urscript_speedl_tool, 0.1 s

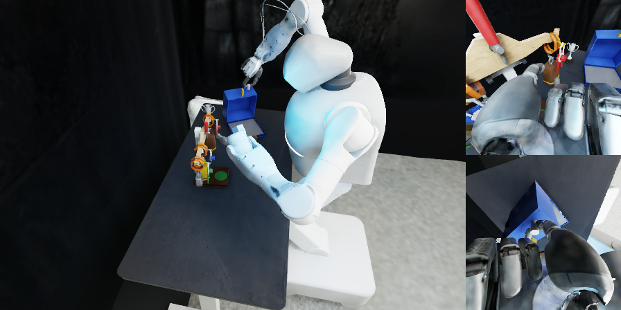R 92 751 1416, -14 98 16, 94 8 32, 16, tips -51 -81 195, -47 -103 195, -27 -76 98, -7 -80 92, 11 -87 83. L -46 761 959, -52 -5 85, 54 76 37, 39, tips -50 73 198, -49 121 198, -22 76 100, -3 78 94, 16 85 83. Camera 973, 0 67 74, 100 0 0

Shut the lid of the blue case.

speedl(in_tool([-0.044, 0.004, -0.011, 0.00, 0.00, 0.00]), a=5) # right
rq_move(255) # right
set_thumb([0.000, 0.000, 0.000]) # right
set_index([0.000, 0.000, 0.000]) # right
set_middle([0.000, 0.000, 0.000]) # right
set_ring([0.000, 0.000, 0.000]) # right
set_little([0.000, 0.000, 0.000]) # right
speedl(in_tool([0.000, 0.000, 0.000, 0.00, 0.00, 0.00]), a=5) # left
rq_move(148) # left
set_thumb([0.000, 0.000, 0.000]) # left
set_index([0.000, 0.000, 0.000]) # left
set_middle([0.000, 0.000, 0.000]) # left
set_ring([0.000, 0.000, 0.000]) # left
set_little([0.000, 0.000, 0.000]) # left
